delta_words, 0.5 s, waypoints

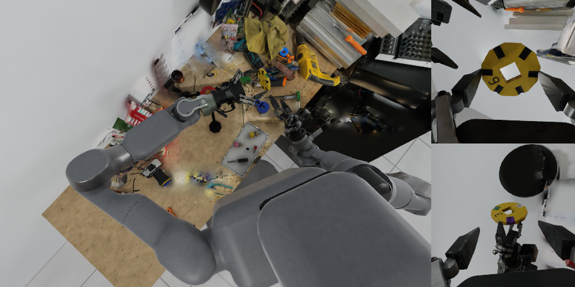R 224 802 263, -58 -48 66, -19 87 46, 88. L 171 768 317, 92 2 39, -39 -1 92, 81. Camera 1094, 0 99 12, 100 0 0

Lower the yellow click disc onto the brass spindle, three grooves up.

R left 6 up 7 away 6 tipaway 0 close 1 L right 2 up 7 away 4 tipright 1 close 41
